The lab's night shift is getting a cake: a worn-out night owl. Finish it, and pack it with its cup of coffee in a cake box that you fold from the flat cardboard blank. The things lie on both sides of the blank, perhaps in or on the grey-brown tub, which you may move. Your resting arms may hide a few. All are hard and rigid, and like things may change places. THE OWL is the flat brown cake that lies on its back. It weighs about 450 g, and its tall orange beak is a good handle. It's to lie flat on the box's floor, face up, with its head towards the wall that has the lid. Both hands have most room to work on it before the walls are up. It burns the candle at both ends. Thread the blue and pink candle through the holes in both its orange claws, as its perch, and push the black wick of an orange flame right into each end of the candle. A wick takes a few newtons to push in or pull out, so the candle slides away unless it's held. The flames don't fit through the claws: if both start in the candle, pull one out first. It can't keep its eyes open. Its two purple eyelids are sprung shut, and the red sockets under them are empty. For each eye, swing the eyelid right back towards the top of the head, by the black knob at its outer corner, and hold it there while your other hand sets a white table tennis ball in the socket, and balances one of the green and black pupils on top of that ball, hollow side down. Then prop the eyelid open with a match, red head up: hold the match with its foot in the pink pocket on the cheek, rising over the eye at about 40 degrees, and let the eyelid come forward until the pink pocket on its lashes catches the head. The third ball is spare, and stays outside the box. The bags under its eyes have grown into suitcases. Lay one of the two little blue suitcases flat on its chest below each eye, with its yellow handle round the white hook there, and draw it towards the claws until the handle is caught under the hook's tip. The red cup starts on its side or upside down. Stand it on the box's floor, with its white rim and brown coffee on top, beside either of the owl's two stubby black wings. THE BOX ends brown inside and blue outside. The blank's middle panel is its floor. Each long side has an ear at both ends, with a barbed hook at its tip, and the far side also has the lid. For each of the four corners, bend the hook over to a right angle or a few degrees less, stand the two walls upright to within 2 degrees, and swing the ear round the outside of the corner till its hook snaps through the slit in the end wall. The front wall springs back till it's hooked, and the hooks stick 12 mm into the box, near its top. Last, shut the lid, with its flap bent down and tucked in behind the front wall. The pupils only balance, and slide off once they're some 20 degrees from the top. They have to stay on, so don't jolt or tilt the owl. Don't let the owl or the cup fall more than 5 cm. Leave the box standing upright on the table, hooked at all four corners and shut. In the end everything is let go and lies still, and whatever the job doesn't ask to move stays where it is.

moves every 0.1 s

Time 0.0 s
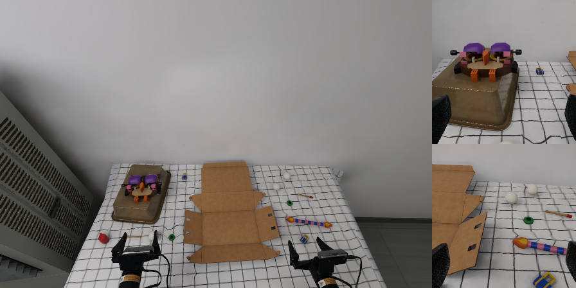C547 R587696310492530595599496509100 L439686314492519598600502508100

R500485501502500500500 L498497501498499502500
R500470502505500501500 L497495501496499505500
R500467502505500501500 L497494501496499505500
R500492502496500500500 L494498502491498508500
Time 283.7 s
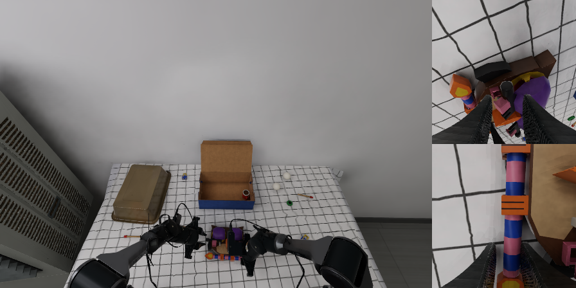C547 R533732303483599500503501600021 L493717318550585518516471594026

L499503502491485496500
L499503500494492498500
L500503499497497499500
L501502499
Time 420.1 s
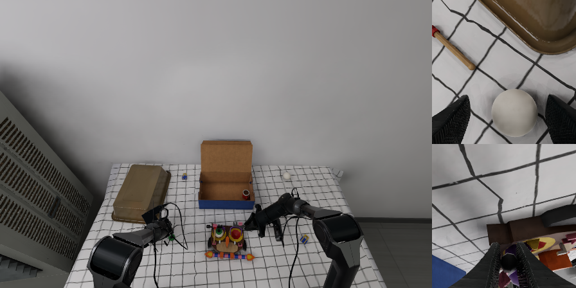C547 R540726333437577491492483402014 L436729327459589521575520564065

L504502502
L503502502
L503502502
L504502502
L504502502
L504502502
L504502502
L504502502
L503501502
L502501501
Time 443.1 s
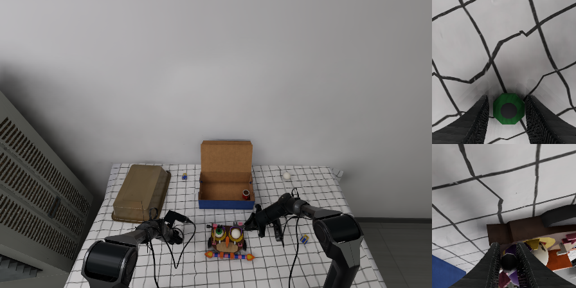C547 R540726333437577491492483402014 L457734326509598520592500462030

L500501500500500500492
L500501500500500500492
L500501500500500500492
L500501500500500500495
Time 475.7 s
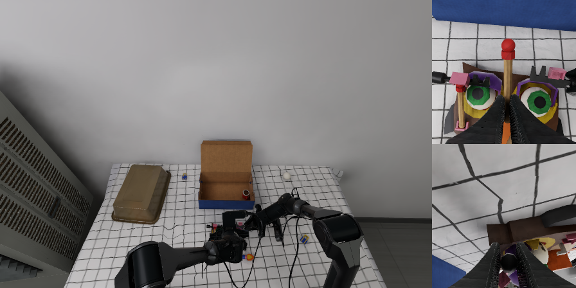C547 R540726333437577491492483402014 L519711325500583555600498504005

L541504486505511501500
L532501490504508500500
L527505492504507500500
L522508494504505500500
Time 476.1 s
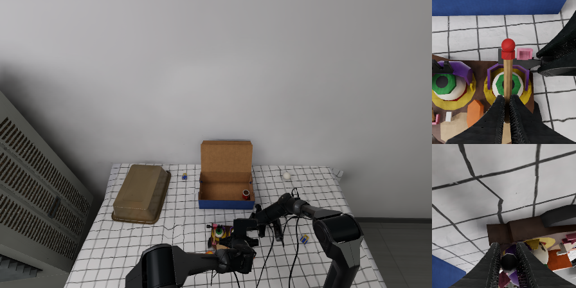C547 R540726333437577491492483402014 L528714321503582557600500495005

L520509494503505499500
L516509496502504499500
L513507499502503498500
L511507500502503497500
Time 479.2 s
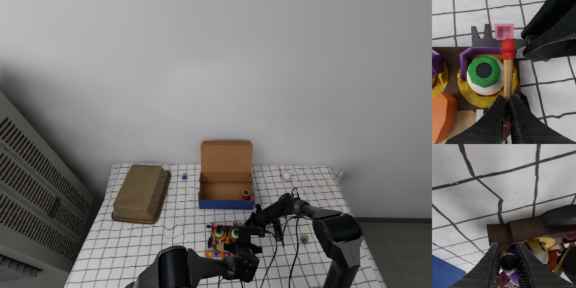C547 R540726333437577491492483402014 L532724319506580559600499492005

L500506499
L500506499
L500504499
L500504499
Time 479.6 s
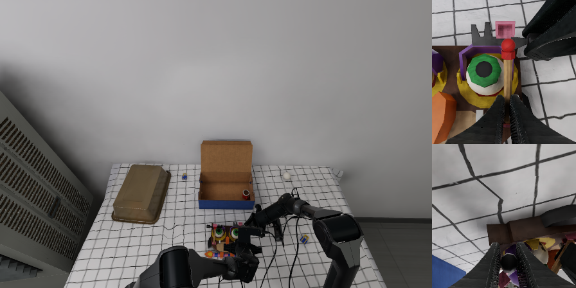C547 R540726333437577491492483402014 L532724319506580560600499492005

L500504499
L500503498
L501503498
L501502499
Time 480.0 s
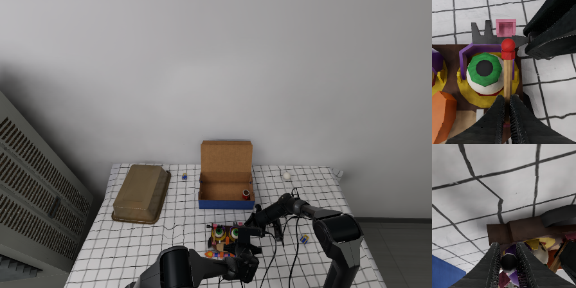C547 R540726333437577491492483402014 L532725319505580560600499492005

L501502499
L501501499
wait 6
R500499500500500500514
R500498499500500500506
R499496500
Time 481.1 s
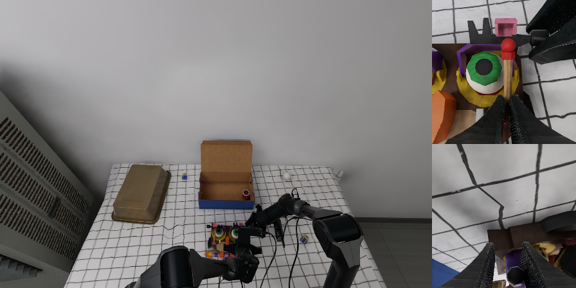C547 R541727332439579491492483402022 L532725319505580559600500492005

R497493501
R496491499
R495490496
R495490496
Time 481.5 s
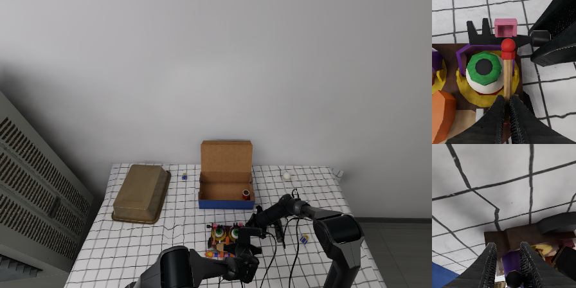C547 R541727331439579491492482402020 L532725319505580559600500492005

R494489495
R493489495
R493489494
R493490493
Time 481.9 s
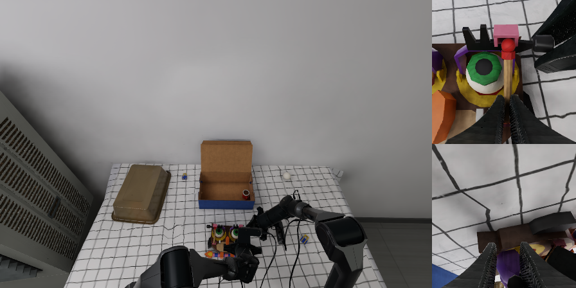C547 R542726329439579491491482402020 L532725319505580559600500492005

R493490495
R492491497
R492490499501499503500
R492490500501499503500
R491491500501499503500
R491491500501499503500
R492491500501499503500
R492491500501499503500
R492491500501499503500
R492491500501499503500
R492491500501499503500
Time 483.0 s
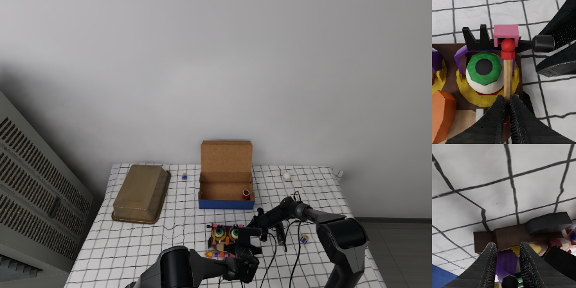C547 R542726329439579492491483402020 L532725319505580559600500492005

R493492500
R494493499
R496495499
R497497500
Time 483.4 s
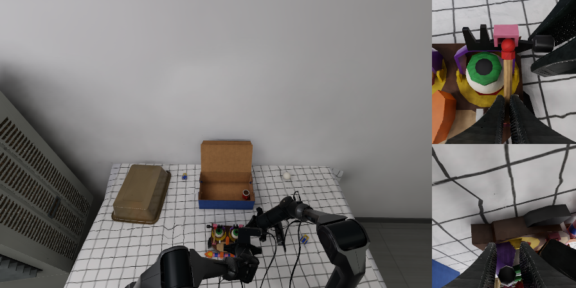C547 R540724328438578492492483402020 L532725319505580559600500492005

R498498500
R499498500
R499498501
R499498501
R499498501
R499498501
R499498501
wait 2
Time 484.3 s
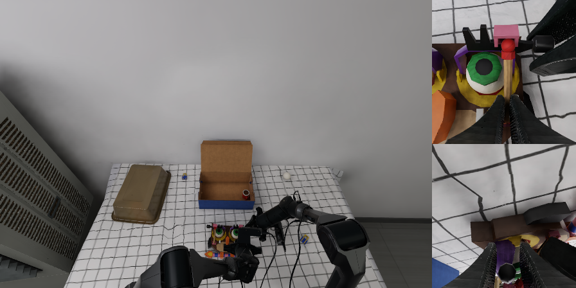C547 R540724328438578492492483402020 L532725319505580559600500492005

hold
L501499499500501500514
L502497499500501500507
L501497500
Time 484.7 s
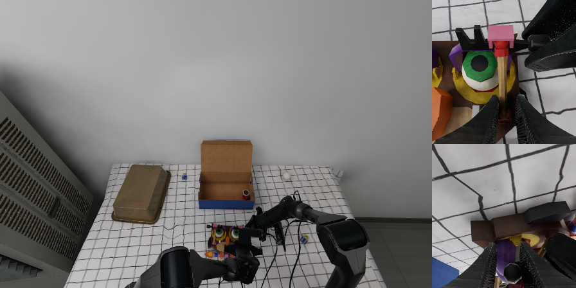C547 R540724328438578492492483402020 L533725318506581559600499490014

L499497502
L499497503
L499497503
L499497503
L499497502
L499497503
L499498503
L499497502
L499497503
L499498503
L499498503
L499497503
L499498502
L499498503
L499497503
L499497503
L499497503
L499497502
L499498502
L499498502
L499498503
L499498502
L499498502
L499498503
R511493499 L498487495
R523485499 L497477487
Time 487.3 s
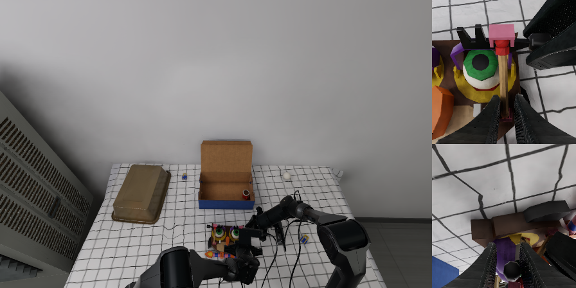C547 R541722329437578492492484402020 L533724317506581559600499490013

R532485496501497497535 L490467494500498499540
R535491494503494494535 L483461504500496499540
R525497494503495494521 L482471509500496500528
R523501494504494494500 L477476518499495501508
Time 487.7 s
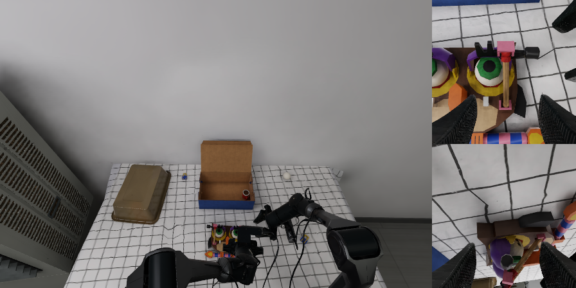C547 R550719328442581492497488401054 L531714316508581558600496491054

R524504493505492493500 L473477525499494501500
R526507491506491491500 L471475529498494501500
R528508491506490490500 L469475530498495501500
R529508492507490490500 L468476531498495501500
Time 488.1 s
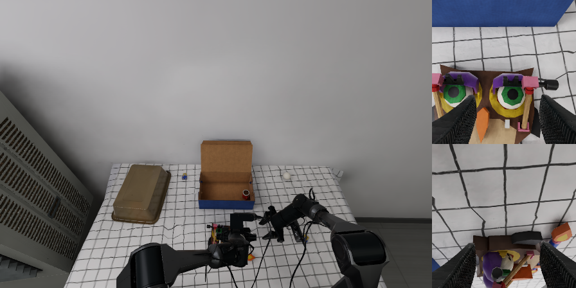C547 R557720326450586492506494400054 L524707325506583556600496495054

R529507494507490490500 L469477530498495501500
R529507495507490490500 L469478530498496500500
R530507495507490489500 L468479531498496500500
R530507495507490490500 L469481530498496501500
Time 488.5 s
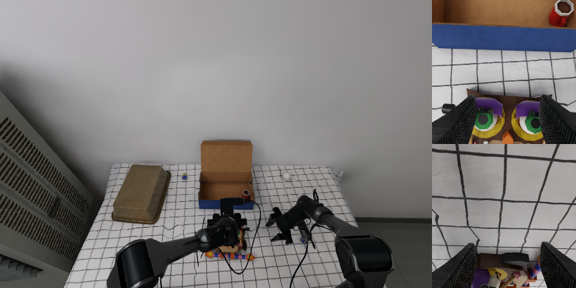C547 R565721324459591493517500402054 L516700335504584554600495500054

R530506495507489490500 L470483531498497501500
R530505496507489489500 L470485533497497501500
R529505496507489489500 L470487532497497501500
R530504496507490489500 L470489533497497501500
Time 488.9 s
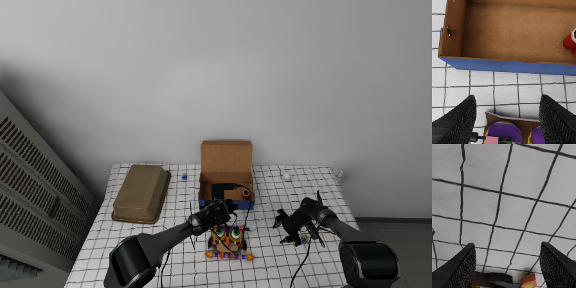C547 R574721323470595495530504405054 L508695346503585552600495502054

R531504496507489489500 L469492534497498502500
R530503497506489490500 L470495533497498502500
R530503497506489490500 L470501534496499502500
R530502497506489489500 L471505534496499502500
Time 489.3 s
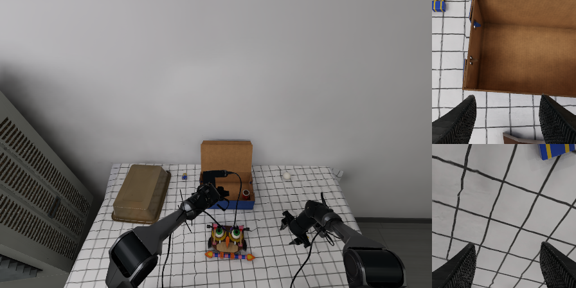C547 R582721321480598497542506409054 L500693358501587550600496504054

R529502497505489489500 L472506534496499502500
R529501498505489489500 L472508534496499502500
R530500498505488489500 L472510534496499501500
R529500497505488489500 L472511532496499501500
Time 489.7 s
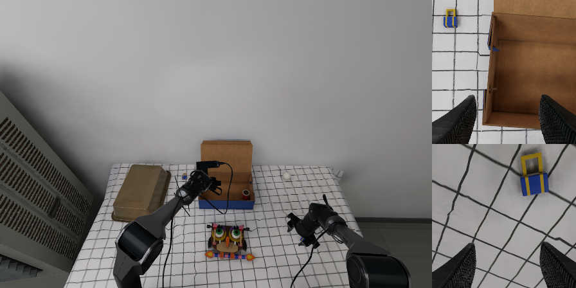C547 R591721321492600500553504415054 L492696369500589546600498505054

R529499497505488489500 L471514531496499501500
R529498498504488489500 L471515531496499501500
R528498498504489489500 L472516530496500501500
R519499499503492492500 L471518529496500501500
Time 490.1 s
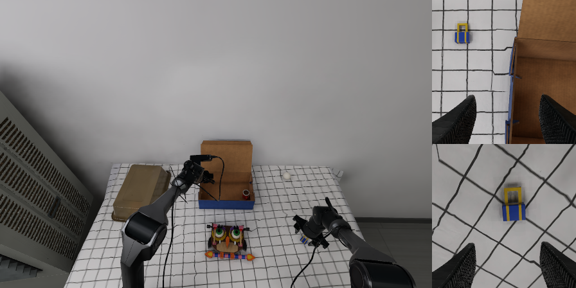C547 R599720320503600503563501423054 L484700380499590543600499505054

R511501499502496496500 L470520528496500501500
R505502500502498498500 L470520525496499501500
R503502500 L469522524496499500500
R503502500 L469523523496499500500
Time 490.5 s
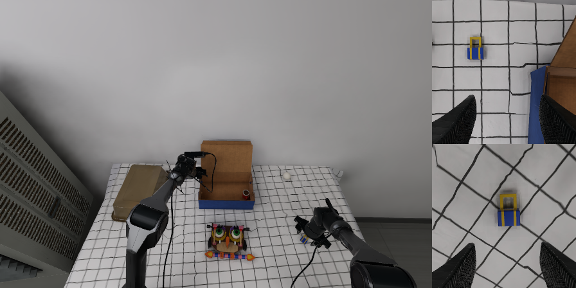C547 R600720320505600504565500424054 L476707390499592540600499504054

R503502500 L470522521497499500500
R503502500 L478516514
R503502499 L482514510498500500500
R503502499 L485512509498500499500
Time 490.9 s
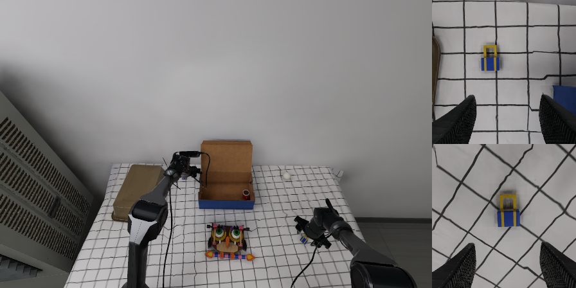C547 R600720319505600504565500424054 L470713395499593537600500504054

R502501500 L486512509
R502501500 L486512508
L488510506499499500500
L489508506
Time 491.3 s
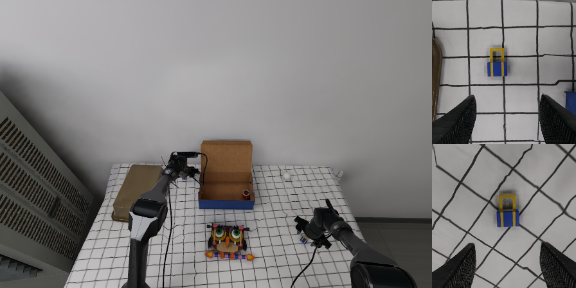C547 R600720319505600504565500424054 L467717396499594535600500504054

R502501500 L490506507
L490505506499499500500
L490505506
L491505505
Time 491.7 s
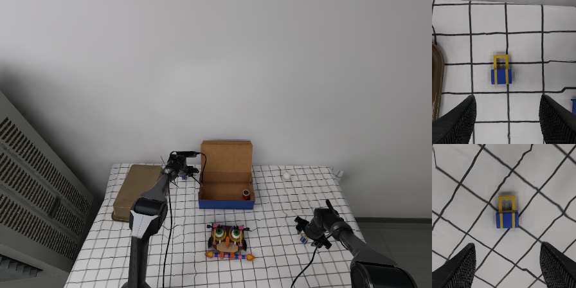C547 R601720319505600505565500424055 L465719399499593536600500503054

L492504501
L493503500
L494502499
L494501499
L495501499
L495501499
L495501499
L495501499
L494501499
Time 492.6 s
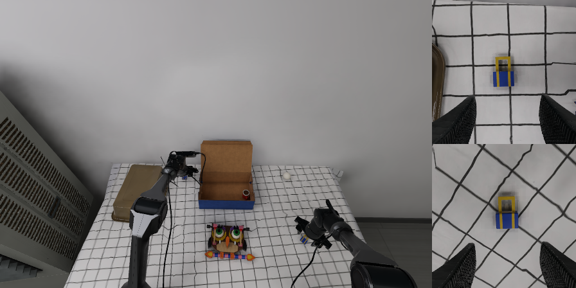C547 R601720319505600505565500424055 L465719399499593536600500503054

L495501499
L496501499
L497501498
L497501498
L497501498
L497501498
L496501498
L497501499
L497501499
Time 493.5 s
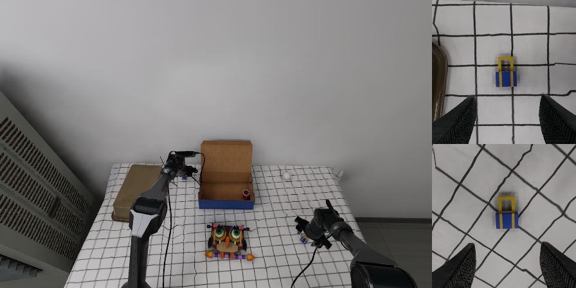C547 R601720319505600505565500424055 L464720399499594535600500504054

L498501499
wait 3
R501511501 L496512502500497500500
R502520502499499500500 L495520504500495500500
R503525503 L494525505500494500500
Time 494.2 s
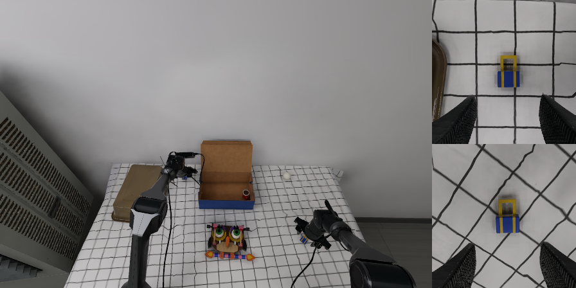C547 R601723320505600506566501425055 L463723399498594534600499507054

R502519502 L495518505501495500500
R502517501 L496514506501496500500
R501516500 L497512507
R501516500 L497511508
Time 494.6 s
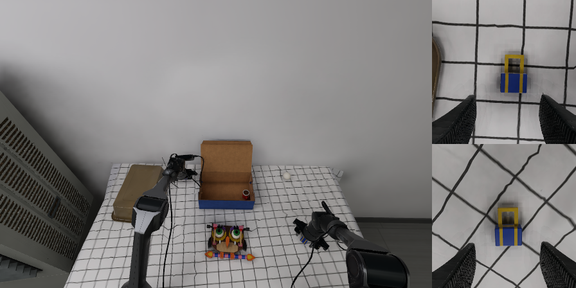C547 R602728320505600506566501425055 L462729400497595532599499510054

R501512500 L498506507503499500500
R500510500 L498504508503499500500
R500510499 L498504508503499501500
R500512499 L499507507
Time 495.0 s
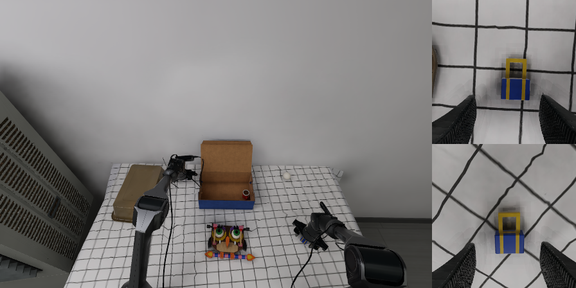C547 R602731321506600506567501426055 L462731401497595532599499511054

R500513498 L499507507
R500511499 L499505508
R500508499 L500502507503500500500
R500506498 L500499506503500500500
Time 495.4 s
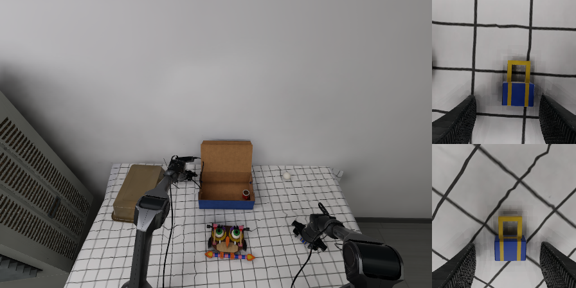C547 R602733321506600506567501426055 L462734401497595532599500511054

R500504498 L499498506503500500500
R500504498 L499498505
R500504498 L499498505
R500504498 L500498504
R500503498 L500498504
R500503498 L500498504
R500503498 L500498504
R500503498 L500498504
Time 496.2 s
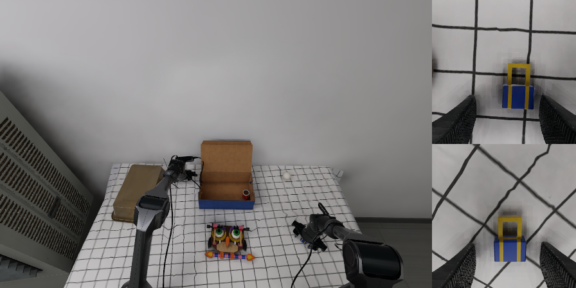C547 R602733321506600506567500426055 L462734402497594533599499511054

R500503498 L500498503
R500503498 L500499502
R500502499
hold
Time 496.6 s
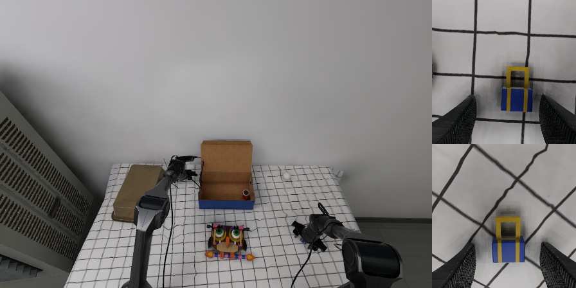C547 R602734321505600505567500425055 L462734403497594534599499511054

hold
R500501500500500500495 L500499501500500500495
R500501500500500500495 L500499501500500500495
R500500500500500500492 L500500501500500500492
R500500500500500500492 L500500500500500501492
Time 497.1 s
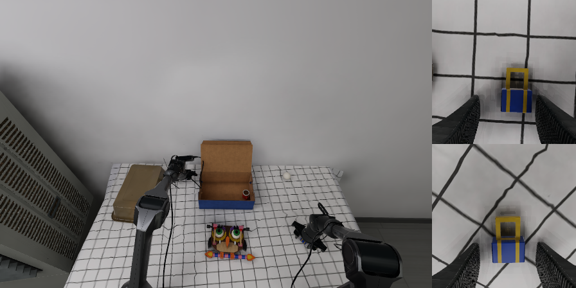C547 R602734321505600505567500425046 L462733403497594535599499511046

R500500500500500500492 L499500500500500501492
R500500500500500500492 L500500500500500500492
R500500500500500500492 L501501499500500500492
R500500500500500500492 L501501499500500500492
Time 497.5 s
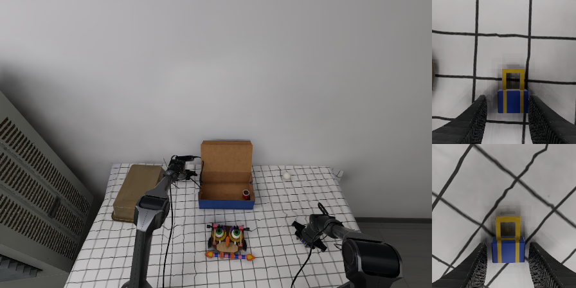C547 R602734321505600505567500425034 L462733403497594535599499511034

R500500500500500500492 L501501499500500500492
R500500500500500500492 L500501499499500500492
R500500500500500500492 L500501499499500500492
R500500500500500500492 L500501499499500500492
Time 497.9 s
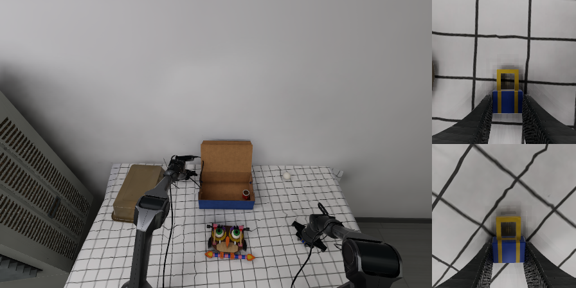C547 R602734321505600505567500425026 L462733403497594535599499511025

R500500500500500500495 L500501498499500500492
R500500500500500500495 L500501498499500500495
R500500500500500500506 L500501499499500500495
L500501499499500500506
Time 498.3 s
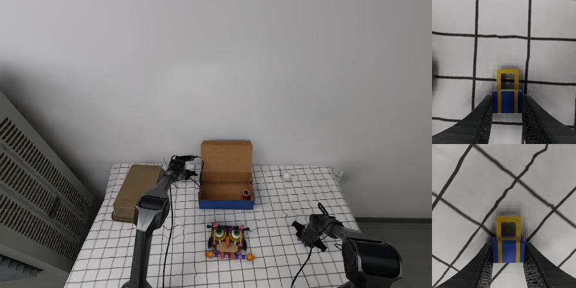C547 R602734321505600505567500425026 L462733403497594535599499511025

hold
hold
hold
hold
hold
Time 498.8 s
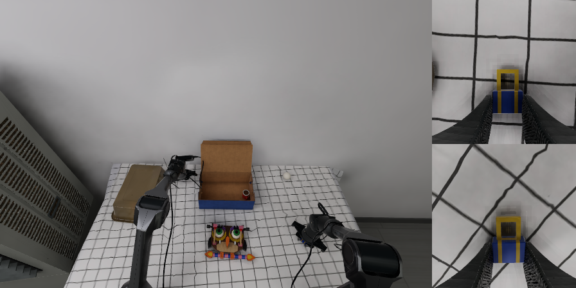C547 R602734321505600505567500425026 L462733403497594535599499511025

L500501498
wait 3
R497487500501499500500 L501487497
R493473501502498500500 L501474495500501500500
R478464504505492500500 L502463482500505500500
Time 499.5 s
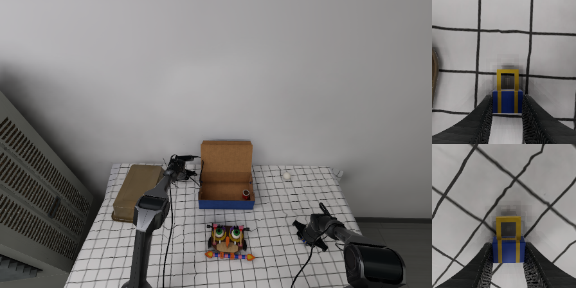C547 R601730321506600506568501426026 L461730401496594533599500511025

R462461506507487500500 L503454473501509499500
R455467506507485501500 L504459466501511499500
R455472505506486502500 L503468465500510499500
R458476504505488502500 L502474467500509499500
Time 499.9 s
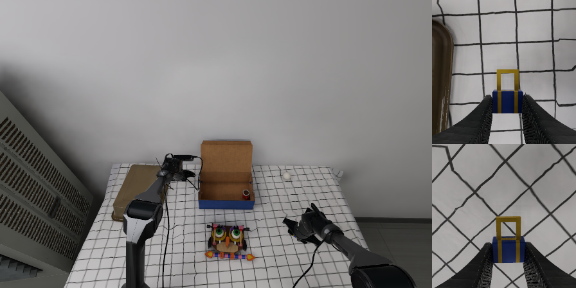C547 R588721322504599514579505439026 L462718391501594533600500500025

R457478503504488502500 L502477467501509499500
R456480501504488502500 L502478466502509499500
R457481501503488502500 L501479467502508499500
R456483499503488502500 L501480467503508499500
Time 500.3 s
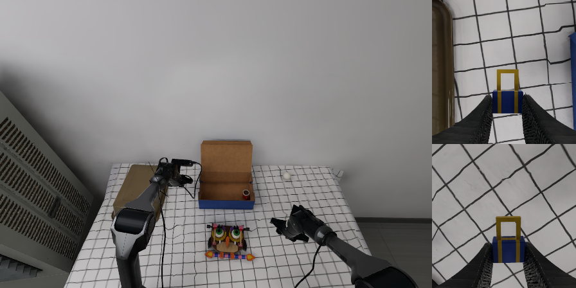C547 R575716323500599517587508451026 L462711379504595532599499490025

R456485498502487501500 L501482465503508499500
R457487497501488501500 L501484465503508499500
R457489496500488500500 L501486465503508499500
R456493494499488499500 L501488464503508499500
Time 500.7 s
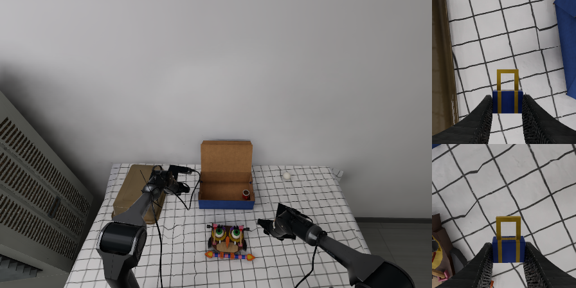C547 R560713322497598518592510463026 L462706366508595532598499481025

R457494493498488498500 L500490464503508499500
R457497492498489498500 L500493463503507499500
R457499490498489498500 L500495463504507499500
R458500489498490498500 L500496464504507499500
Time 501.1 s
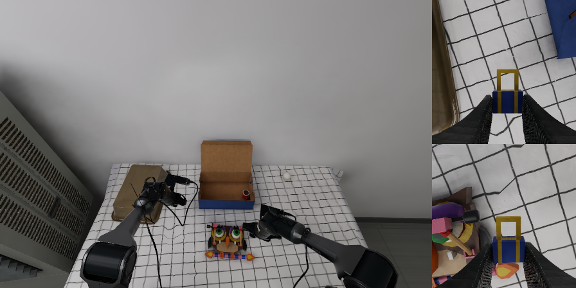C547 R546713320497599515597507475026 L461704352511594532596498472025

R459502487498490497500 L500498463504507500500
R459503486498490497500 L500499462503507500500
R460505485498490496500 L500501463503507500500
R466507487498492497500 L500503466503506499500
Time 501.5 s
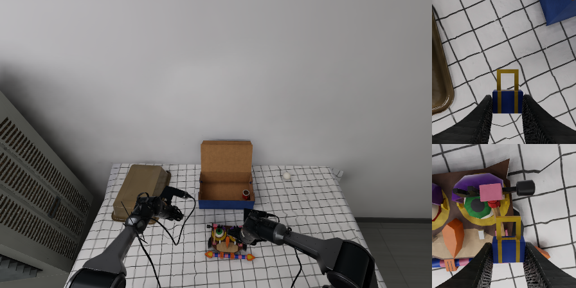C547 R533715316498599512599504485026 L460704339513594532593499464025

R473508489498494497500 L500504470503505499500
R479508491499495497500 L500504475503504499500
R483507492499496498500 L500503480503504499500
R486505493499496498500 L500503484503503500500
